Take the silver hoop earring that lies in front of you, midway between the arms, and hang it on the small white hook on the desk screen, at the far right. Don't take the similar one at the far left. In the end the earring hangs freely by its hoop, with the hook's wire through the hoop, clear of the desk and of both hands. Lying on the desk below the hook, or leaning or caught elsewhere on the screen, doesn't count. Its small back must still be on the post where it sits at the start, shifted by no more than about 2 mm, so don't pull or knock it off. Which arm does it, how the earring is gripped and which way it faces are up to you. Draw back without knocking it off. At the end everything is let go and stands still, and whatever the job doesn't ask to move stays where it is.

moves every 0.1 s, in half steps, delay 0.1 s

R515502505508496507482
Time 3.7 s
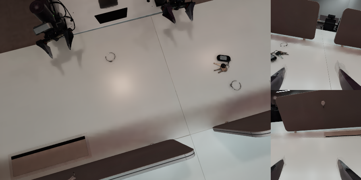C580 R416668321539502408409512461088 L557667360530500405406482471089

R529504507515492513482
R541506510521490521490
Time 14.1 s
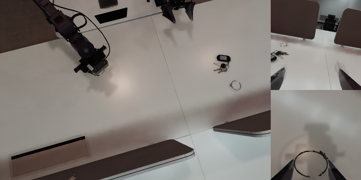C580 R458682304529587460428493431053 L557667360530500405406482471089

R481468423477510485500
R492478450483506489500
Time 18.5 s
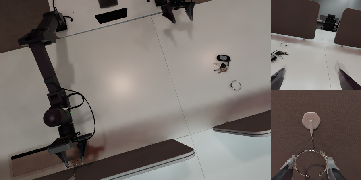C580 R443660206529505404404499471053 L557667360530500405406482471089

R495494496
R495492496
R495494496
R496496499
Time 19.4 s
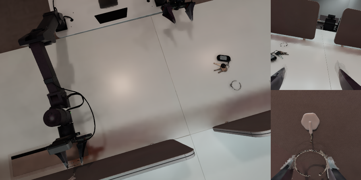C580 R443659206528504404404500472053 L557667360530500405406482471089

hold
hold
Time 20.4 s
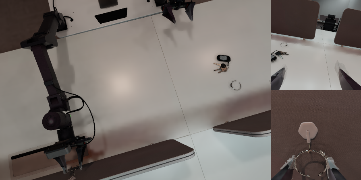C580 R444656202528502404404500472053 L557667360530500405406482471089

R506502487
R505502491
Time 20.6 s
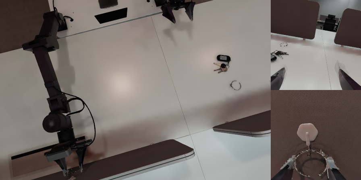C580 R444656200528503404404500472053 L557667360530500405406482471089

R505502491
R504502495
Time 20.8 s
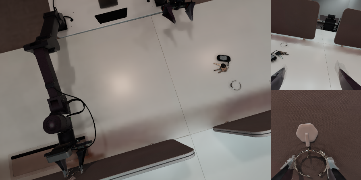C580 R444657199528503404404500472053 L557667360530500405406482471089

R502504499
R502508501
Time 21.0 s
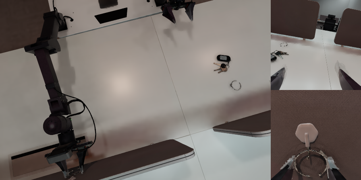C580 R444657199528503404404500472053 L557667360530500405406482471089

R502512501
R502512501
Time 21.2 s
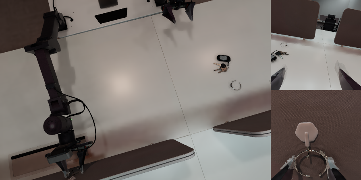C580 R444658199527504404404500472053 L557667360530500405406482471089

R502508501
hold
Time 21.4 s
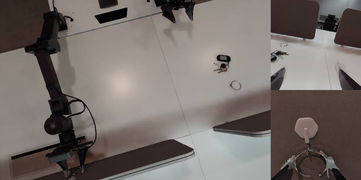C580 R444659199527504404404500472053 L557667360530500405406482471089

hold
hold
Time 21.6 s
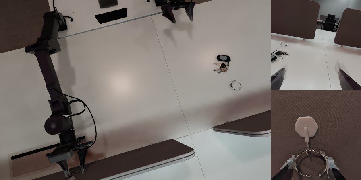C580 R444659199527503404404500472053 L557667360530500405406482471089

hold
R502500501500498500536
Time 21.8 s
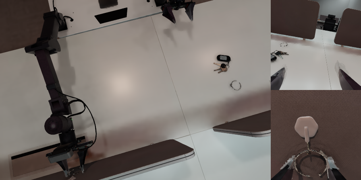C580 R444659199527503404404500473053 L557667360530500405406482471089

R502500501500500500536
R502502501500500500523
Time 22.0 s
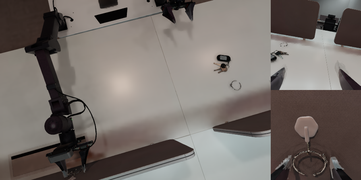C580 R444659199527503404404500472074 L557667360530500405406482471089

R500502500500500500505
hold
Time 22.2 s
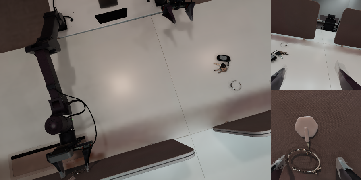C580 R444659199527503404404500473087 L557667360530500405406482471089

hold
hold
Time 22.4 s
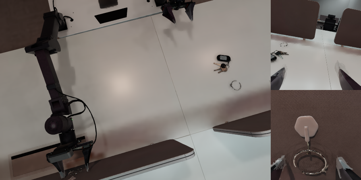C580 R444659199527503404404500473088 L557667360530500405406482471089

R499500510
R496500520
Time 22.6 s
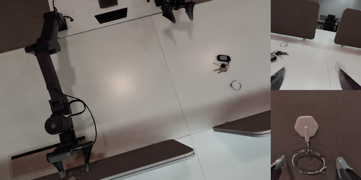C580 R444660199527504404404500473088 L557667360530500405406482471089

R490488539
R488468548494498498500
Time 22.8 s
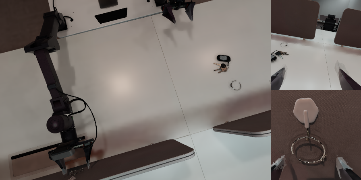C580 R444664202527507404404500473088 L557667360530500405406482471089

R490464541492498498500
R492474533494500498500
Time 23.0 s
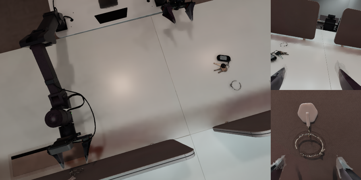C580 R442662206527506404404500473088 L557667360530500405406482471089

R495484530
R494484527
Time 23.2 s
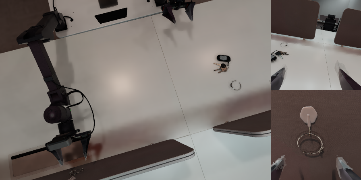C580 R442662209527505404404500473088 L557667360530500405406482471089

R495480524
R496480520
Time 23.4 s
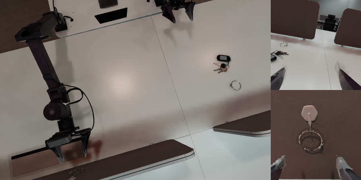C580 R441662212527505404404500473088 L557667360530500405406482471089

R497482518
R497484516
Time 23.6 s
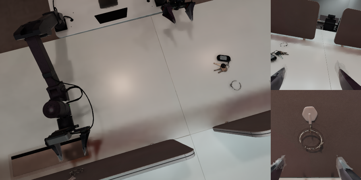C580 R441661213527505404404500473088 L557667360530500405406482471089

R497484516
R498484514
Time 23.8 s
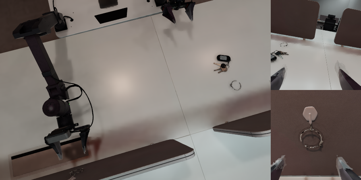C580 R440661215527505404404500473088 L557667360530500405406482471089

R499482510
R501484504
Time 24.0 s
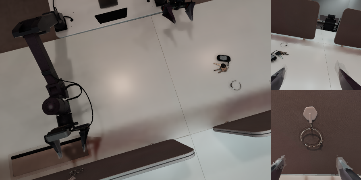C580 R440661216527505404404500473088 L557667360530500405406482471089

R501486502
R501486502
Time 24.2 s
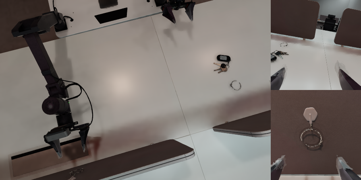C580 R440661216527505404404500472088 L557667360530500405406482471089

R501486502
R499486502
R501486502
R499490502
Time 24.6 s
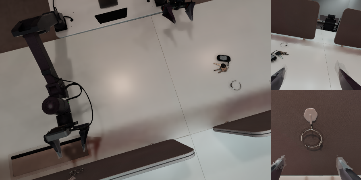C580 R440660216528504404404500472088 L557667360530500405406482471089

R499492502
R499490502
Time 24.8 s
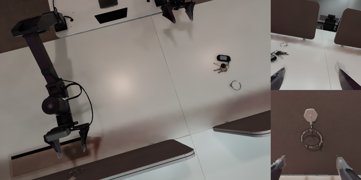C580 R440660216528504404404500472088 L557667360530500405406482471089

R499492502
R499490502
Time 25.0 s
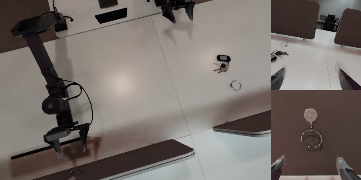C580 R440660216528504404404500472088 L557667360530500405406482471089

R500490500
R500492500
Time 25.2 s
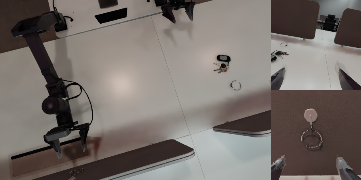C580 R440660216528504404404500472088 L557667360530500405406482471089

R499492502
R499492502
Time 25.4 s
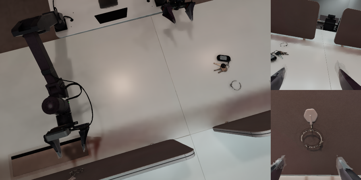C580 R440660216528504404404500472088 L557667360530500405406482471089

R500492500
R500490500
